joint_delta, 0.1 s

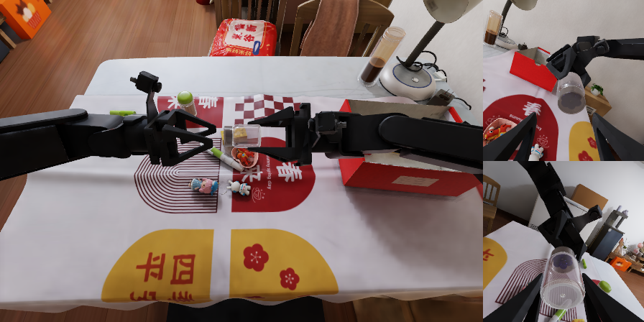R joints -53 44 84 -106 -27 18 -23, 440 0 194, -1 100 0, 91 0 42, 41. L joints 53 -53 -87 97 84 -45 3, 446 83 187, 2 -100 -1, -86 -2 50, 61. Torso joints 80. Base. Camera 217 23 500, 49 0 -87, 1 -100 1

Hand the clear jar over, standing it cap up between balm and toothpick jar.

R500500500500500500500494 L500522500525503540495501 B500500500
